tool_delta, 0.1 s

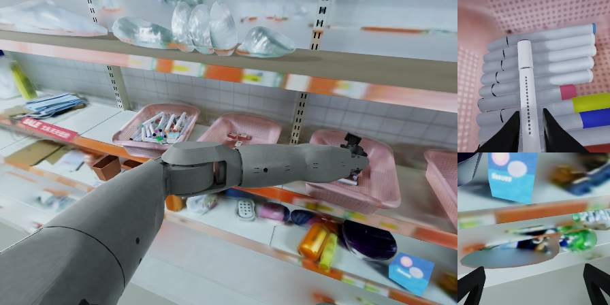R 572 747 196, 51 61 60, 82 -14 -56, 89. L 382 510 622, 25 67 70, 86 18 -48, 21. Base. Head 33 36. Camera 546, 1 59 80, 100 -1 0

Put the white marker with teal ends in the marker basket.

R500500500500500500499 L525499454490502503499 B500500499 E499500
